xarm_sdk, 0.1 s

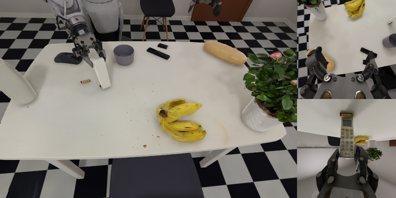R 471 -52 124, 69 31 -66, -41 91 0, 50. L 355 452 230, 75 -30 -59, -37 -93 1, 121. Camera 990 -12 541, -56 21 -80, 27 96 6
right.set_servo_cartesian([471.0, -52.4, 124.4, -179.7, 48.8, -155.3])
right.set_gripper_position(353)
left.set_servo_cartesian([354.8, 452.3, 230.0, 179.4, -54.0, -21.1])
left.set_gripper_position(850)

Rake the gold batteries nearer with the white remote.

right.set_servo_cartesian([472.2, -54.2, 136.0, -183.5, 50.2, -160.1])
right.set_gripper_position(56)
